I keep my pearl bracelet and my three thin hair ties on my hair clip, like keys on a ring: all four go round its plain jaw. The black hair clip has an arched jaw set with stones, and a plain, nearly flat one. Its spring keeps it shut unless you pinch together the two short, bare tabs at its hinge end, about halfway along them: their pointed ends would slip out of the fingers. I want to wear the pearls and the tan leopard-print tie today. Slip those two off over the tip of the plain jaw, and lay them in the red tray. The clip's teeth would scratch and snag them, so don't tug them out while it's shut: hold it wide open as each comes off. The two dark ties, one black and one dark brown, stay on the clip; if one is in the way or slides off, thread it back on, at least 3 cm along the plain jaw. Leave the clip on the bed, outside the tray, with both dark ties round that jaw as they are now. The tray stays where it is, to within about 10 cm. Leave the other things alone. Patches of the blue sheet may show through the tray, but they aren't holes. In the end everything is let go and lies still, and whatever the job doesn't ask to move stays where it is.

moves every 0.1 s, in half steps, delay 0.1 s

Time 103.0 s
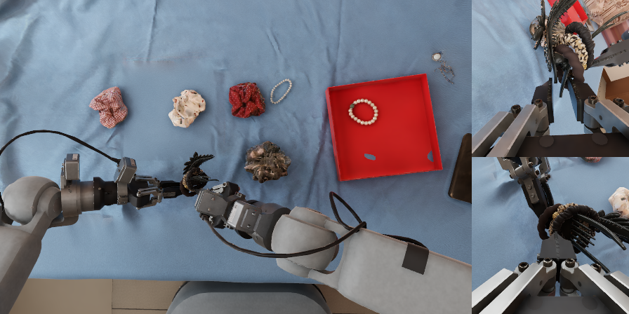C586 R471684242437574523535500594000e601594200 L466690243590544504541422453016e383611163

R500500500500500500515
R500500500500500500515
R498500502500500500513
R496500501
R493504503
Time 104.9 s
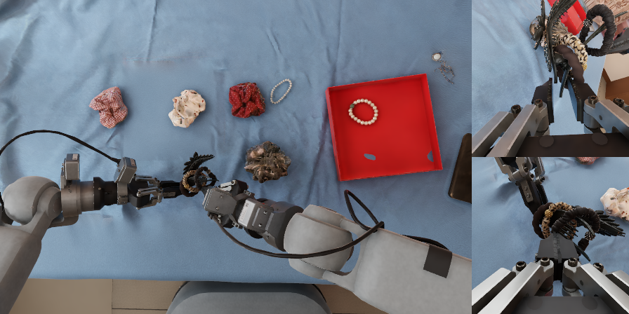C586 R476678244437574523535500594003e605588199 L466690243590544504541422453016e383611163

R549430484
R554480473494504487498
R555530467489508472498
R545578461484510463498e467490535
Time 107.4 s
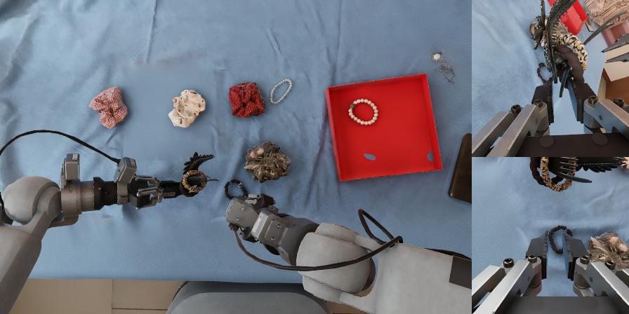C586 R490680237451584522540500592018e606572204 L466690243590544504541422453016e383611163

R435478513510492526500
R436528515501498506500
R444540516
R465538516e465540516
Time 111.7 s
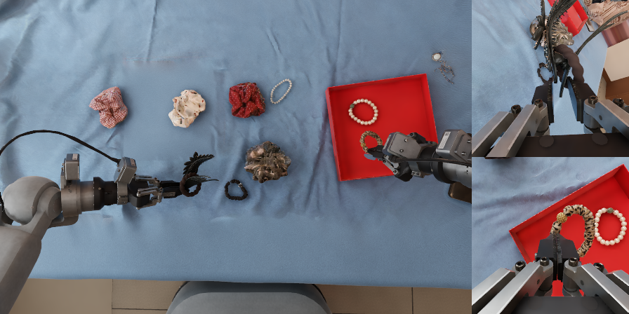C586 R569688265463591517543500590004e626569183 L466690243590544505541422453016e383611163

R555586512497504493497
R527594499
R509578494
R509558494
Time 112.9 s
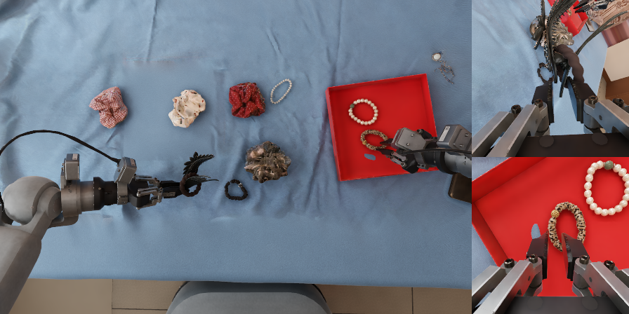C586 R579702267467593517545500589017e622576186 L466690243590544505541422453016e383611163

R404436467
R376474454
R359500434e499524494
R361504435e494532501
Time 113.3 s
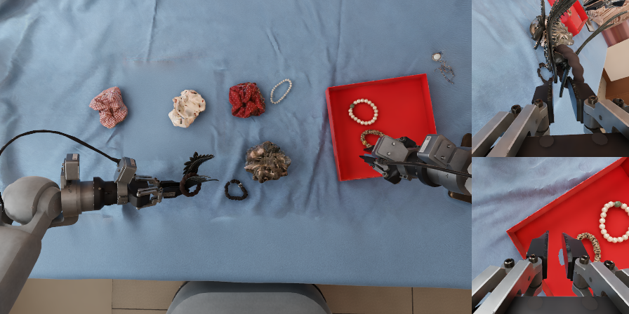C586 R562692261468593518545498589017e625571183 L466690243590544505541422453016e383611163

R361506435
R363506437
R365506435
R367506436
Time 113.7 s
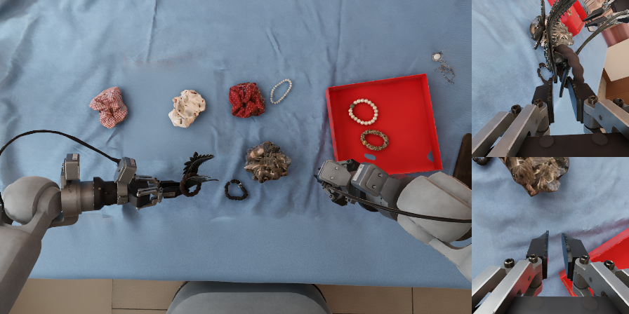C586 R537693251468593518545499589017e622578186 L466690243590544505541422453016e383611163

R366506433
R368506434e449532548
R375510437e440530550
R386516443
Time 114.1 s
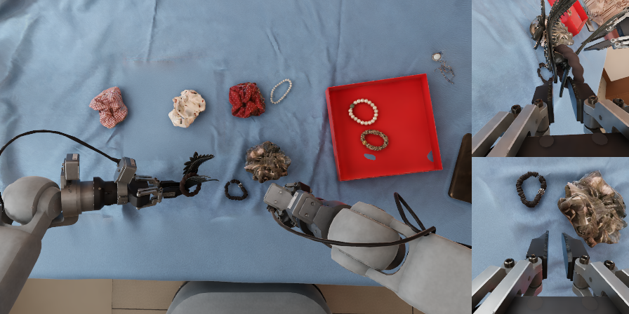C586 R511695239467593518545499589017e613585193 L466690243590544505541422453016e383611163

R424530460
R454542472
R489530492e478498518
R499514496e489486516
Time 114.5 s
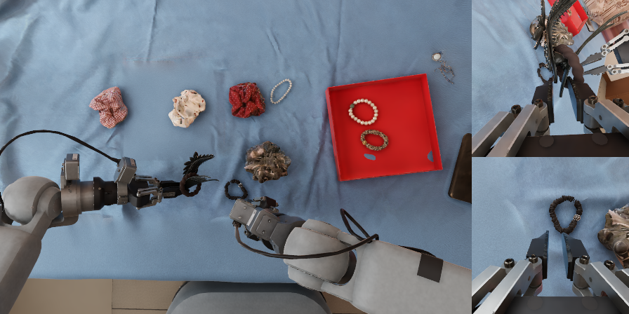C586 R497700232466593517544500590017e605592198 L466690243590544505541422453016e383611163

R505500505
R502500502
hold
hold
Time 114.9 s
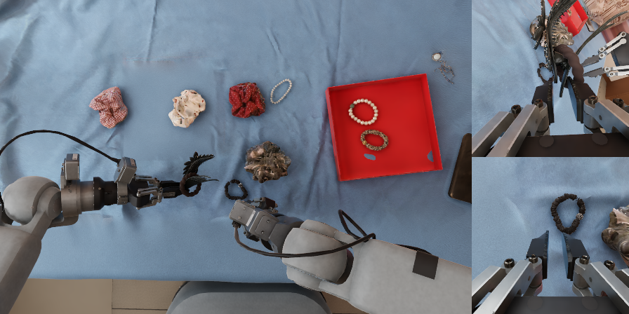C586 R497701232467593517544500590017e603590200 L466690243590544505541422453016e382610163

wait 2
R486514508 L481500493
R473530514 L460500487
R469544515 L448504485
R474550512e447500535 L450506483
R482544507e453488536 L472506489
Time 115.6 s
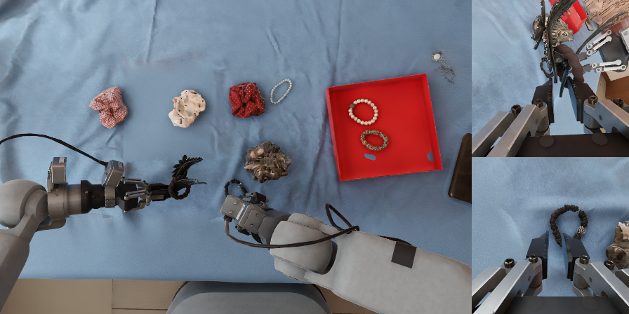C586 R491706235466592517544500590017e598593203 L459689242590544505541422452016e380608162

R496534511 L489506494e491484506
R502524511 Le492484509
R497520504
R498512498498500500483e478480520
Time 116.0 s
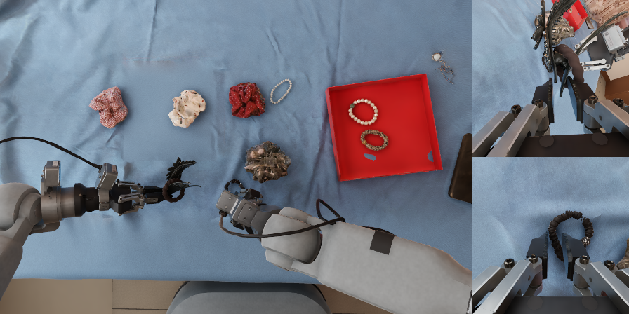C586 R490712237466593517544499590017e591592207 L457690240590544505541422453016e379606162

R499506496498500500483e480470523
R505500505502500498490
R506502503
hold
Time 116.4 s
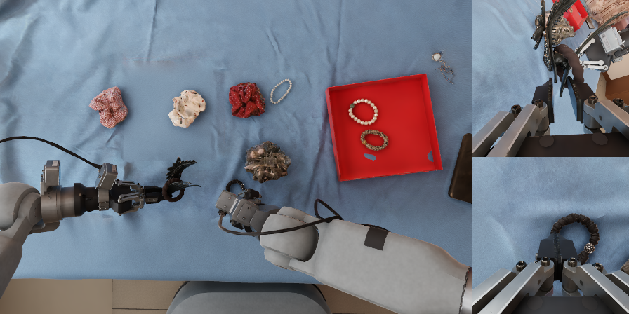C586 R489713237466593517544499590003e589589210 L457690240590544505541422452016e379606162

hold
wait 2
R500476498
R500450498
R493408507503498505498
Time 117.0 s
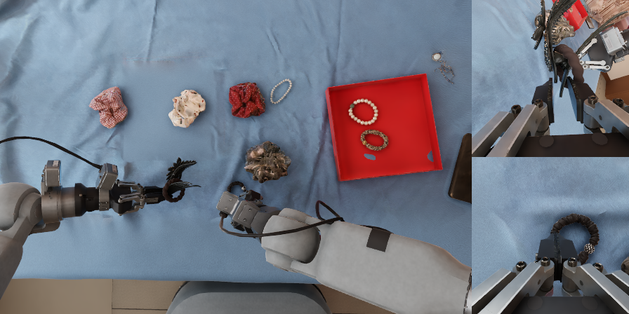C586 R490711235467593516545500590003e590587209 L457690240590544504541422453016e379606162

R486382508505498509498e531422508
R478366510513494529498e562426483
R474362512522490547498
R481372503521492553498
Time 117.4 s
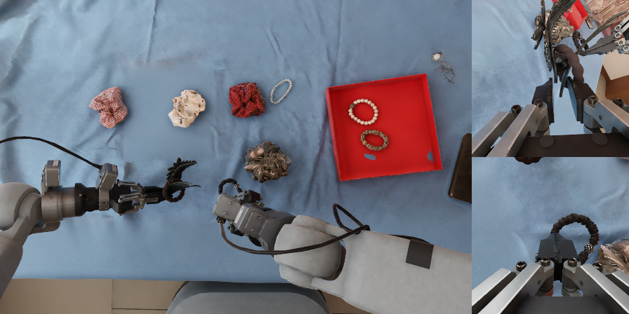C586 R486688238453586522542500591003e599576208 L457690240590544505541422453016e379606162

R471372501521490553498
R464406506517492544498
R457442513514494535498e519534475
R458494509507498519498e492546497
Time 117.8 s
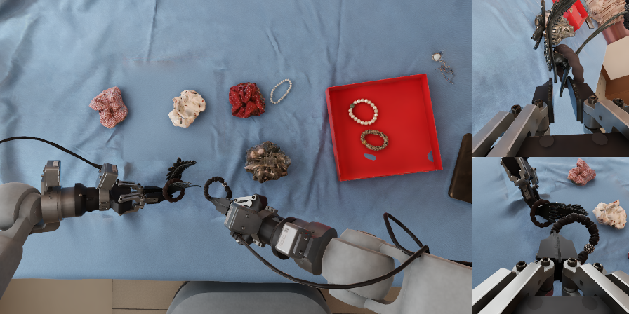C586 R480666239426561528536501593003e612574198 L457690240590544505541422453016e379606162

R467530512
R478524508
R493508507
R501500508
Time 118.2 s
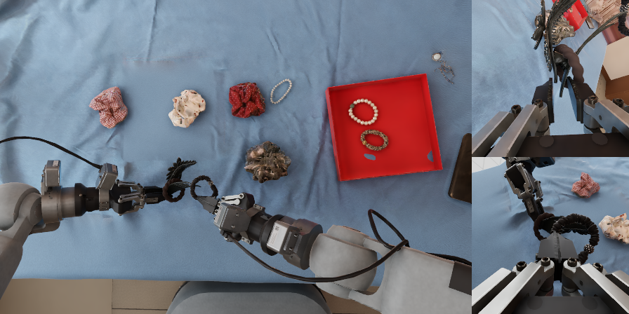C586 R474668239423557528535502594002e610580198 L457690240590544505541422453016e379606162

R499498506
R499498504
R499498504
hold
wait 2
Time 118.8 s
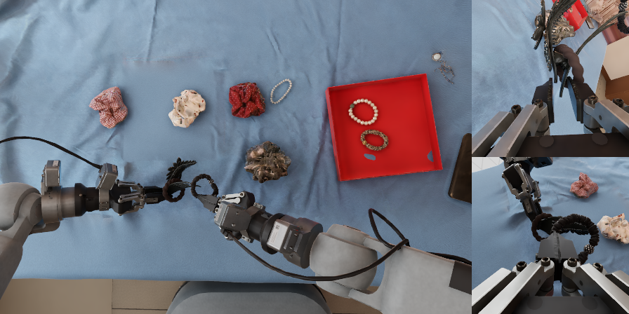C586 R474668240423557529536501593002e609580199 L457690240590544505541422453016e379606162

hold
R487504504
R476508508
R471518505
R475526506
R473536503
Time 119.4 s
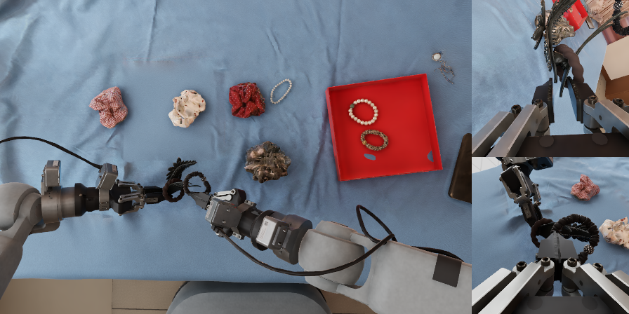C586 R470670241423556529536501593002e606583201 L457690240590544505541422453016e379606162

R468538507
R469538503
R469536501
R484522499500500498514
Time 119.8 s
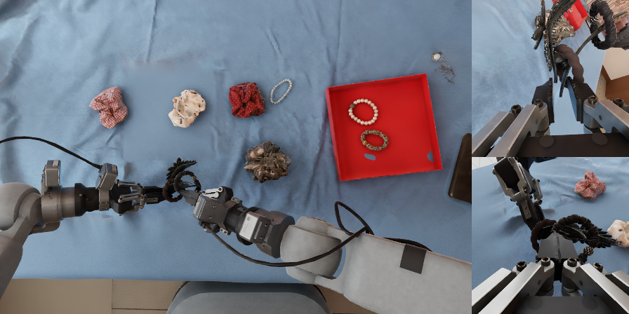C586 R463677242423556529536501593002e600587204 L457690240590544505541422453016e379606162

R496508501500500498514e499514496
R502502502500500498511e505508493
hold
R502502498
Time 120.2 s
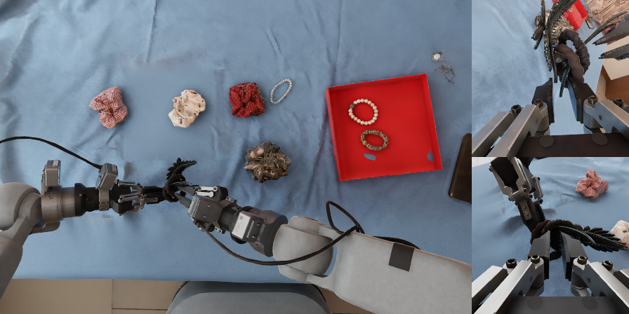C586 R461678242423557529536501593015e598590204 L457690240590544505541422453016e379606162

R502502498
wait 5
R514484492
R525468484
R534438478
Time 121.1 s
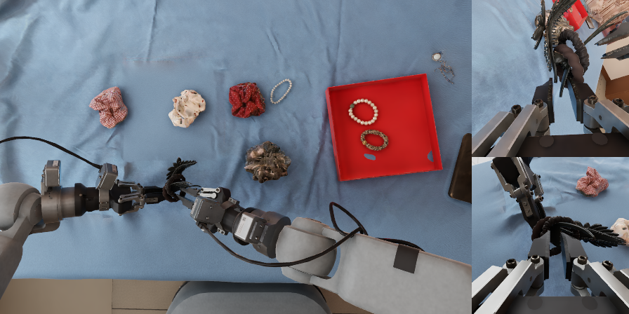C586 R464677241423557529536501593015e600589203 L457690240590544505541422453016e379606162

R535420474
R535410476502498502540 L476502496497488508490
R529408477502498502540e556466459 L451504491494478513490e460456460
R522428482502500502535e543480463 L412506478488466522490e443428435
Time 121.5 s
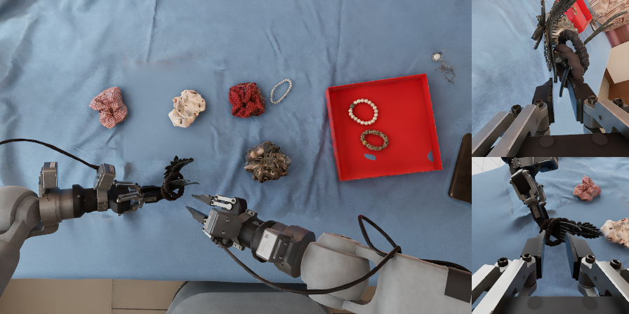C586 R472664237424558529536501593035e610581198 L454690241588547510546423456015e376603159

R511442484501500504516 L395510471485458530490
R504472489500498502506 L387510462482454531490
R498486498 L389506462483454529490
R498496500 L389508464482454531490
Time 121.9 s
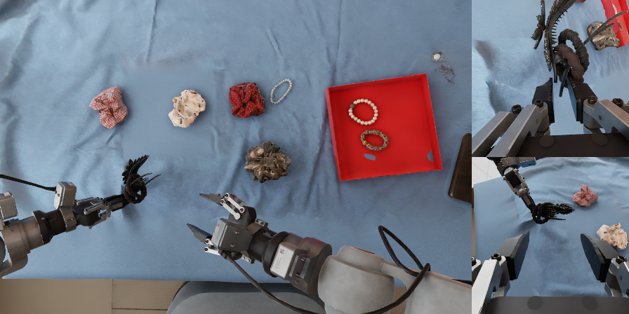C586 R475655235423557529535501593060e616578193 L431692238569566530572432484015e366586145

L386508466482452531490
L390506466482452531490
L389508464480452531490
L398512468482452531490
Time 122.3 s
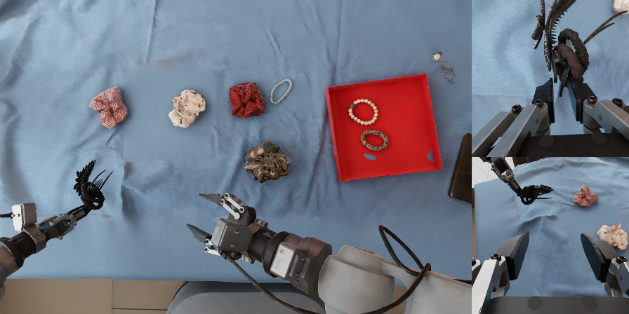C586 R475655235423557529535501594060e616578193 L405694232538583540585451521015e361569138

L404518469482452531490
L444542470489474516490
L472558475497496504490
L481562468
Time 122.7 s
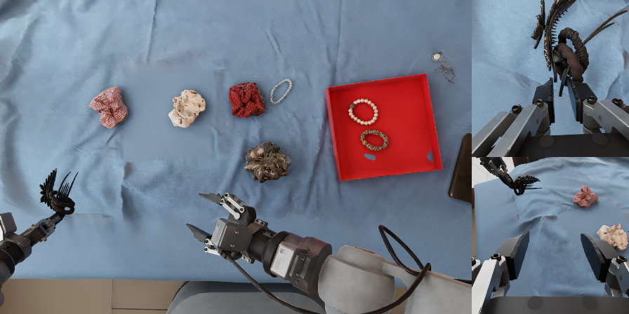C586 R475655235423556529535501594060e616577193 L389699228514591539583468546015e361564137

L484552463
L491532462
L494522456
L493510472
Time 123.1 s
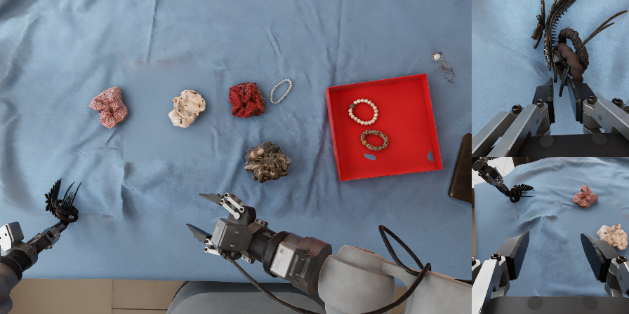C586 R475655235423556529535501594060e616577193 L387707221514591539583468546015e361567137

L496504487
hold
hold
hold
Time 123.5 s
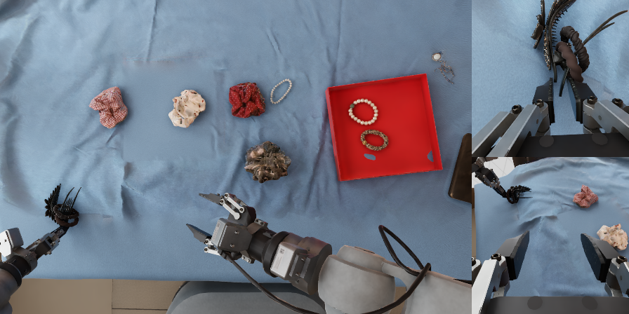C586 R475655235423556529535501594060e616577193 L386708219513591539583468546015e361566137

L500500498500500500514
hold
L500500500500500500508
L500502500
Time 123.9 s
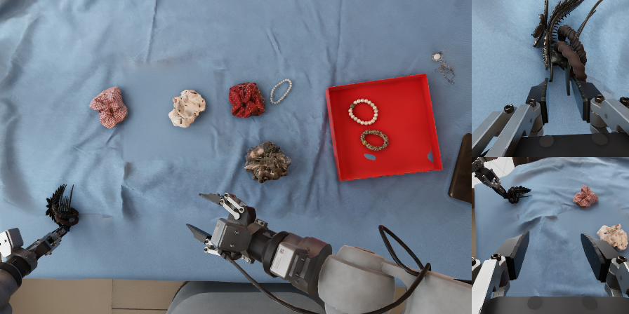C586 R475655235423556529535501594060e616577193 L386708218514591539583468546025e361566137

L500502500500500500509
L500502500500500500510
L498478489500500500507
L494452479
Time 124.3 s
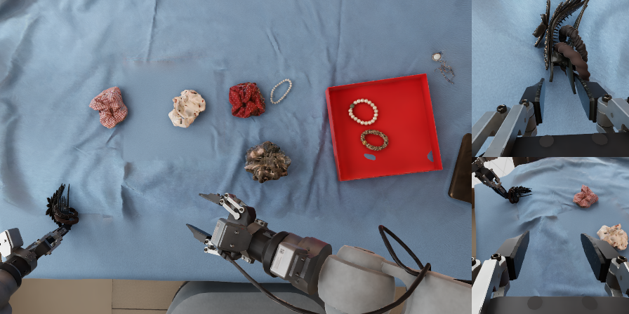C586 R475655235423556529535501594060e616577193 L386707218514591539583468546034e361564137

L488424467
L489414459
L493426462498500500526
L497442469498500500526
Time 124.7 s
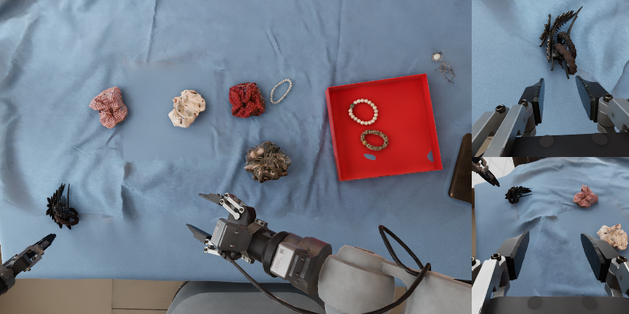C586 R475655235423556529535501594060e616577193 L383693213513591539583468546038e361548136

L501472482500500500518
L501492494500500500505
L505502497
hold
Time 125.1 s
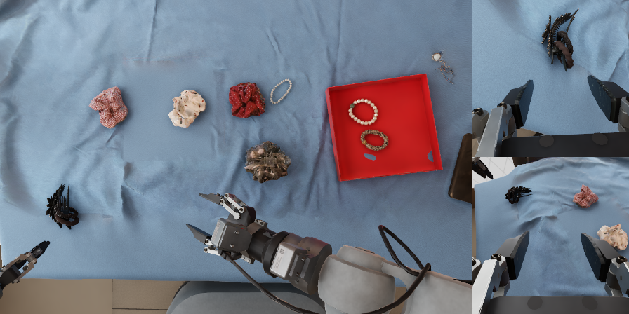C586 R475655235423556529535501594060e616577193 L382688210513591539583468546060e363540135

hold
hold
L512514512489518502460
L522530524479534504460
L520532548477542504460
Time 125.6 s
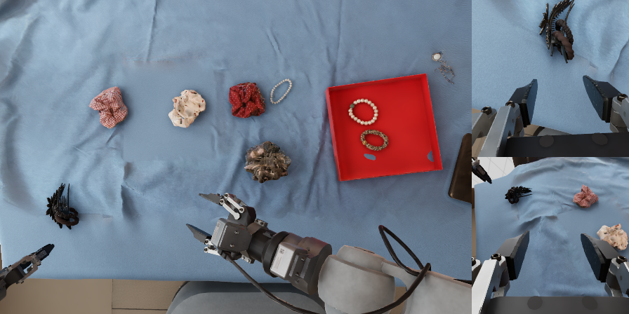C586 R475655235423556529535501594060e616577193 L385690209516594531587472541040e362545136

L517534552477544506476
L510536546489524504488
L509536538500506502500
L496530522
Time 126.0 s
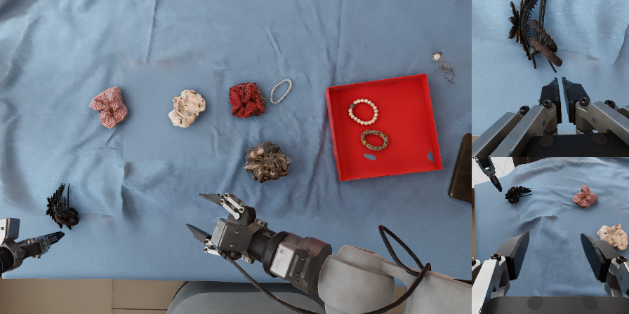C586 R475655235423556529535501594060e616577193 L389698216519597514595478522005e361564137

L495520528
L485510536
L485508536
L485506536
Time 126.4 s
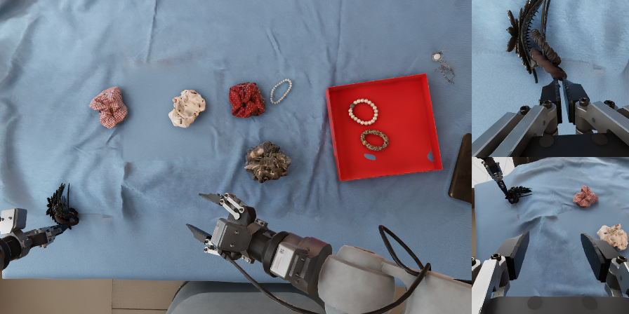C586 R475655235423556529535501594060e616577193 L389702220519597513595479522005e362572139

L485506536
L485506536
L486506532
L491504519
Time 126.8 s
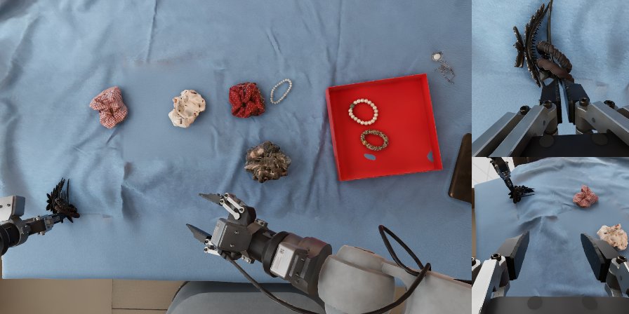C586 R475655235423556529535501594060e616577193 L387704227518597514595479522005e362576142

L494500509
L498482487
L499462471
L490432454500500500540
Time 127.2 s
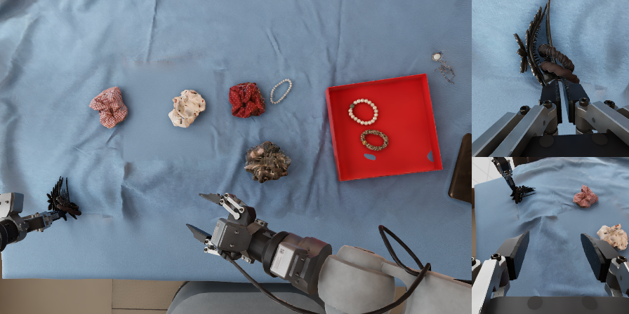C586 R475655235423556529535501594060e616577193 L386702227519597514595478522005e362573143

L490414443498500500540
L490422452500502502535
L496440463500502502516
L502470480500500500506
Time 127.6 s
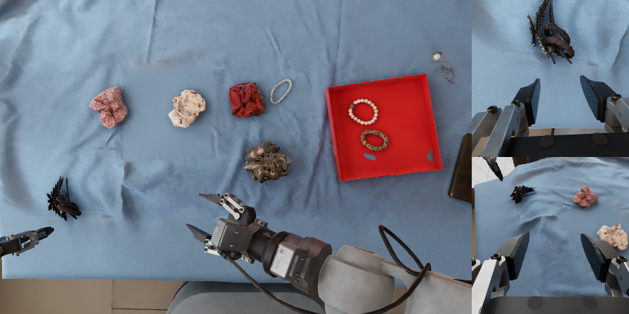C586 R475655235423556529535501594060e616577193 L384687218518597514595479522046e361558136

L499490492
hold
hold
hold
